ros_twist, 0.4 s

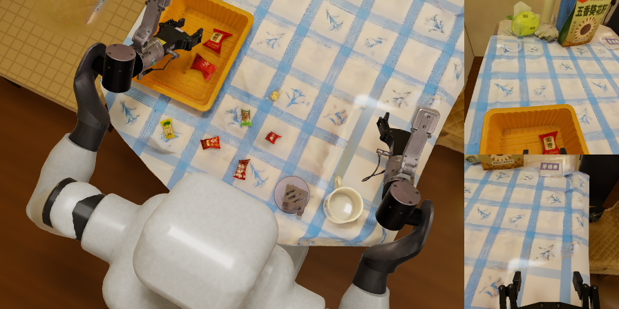R 466 -234 173, 80 10 -60, 14 -99 1, 71. L 460 291 152, 75 -18 -63, -10 -98 16, 44. Camera 46 -26 1400, 16 8 -98, 45 -89 0

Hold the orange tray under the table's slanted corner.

right_twist: {linear: {x: 0.000, y: 0.000, z: 0.000}, angular: {x: 0.00, y: 0.00, z: 0.00}}
right_gripper: {position: 0.071}
left_twist: {linear: {x: -0.014, y: 0.124, z: -0.063}, angular: {x: -0.22, y: 0.20, z: 0.09}}
left_gripper: {position: 0.044}
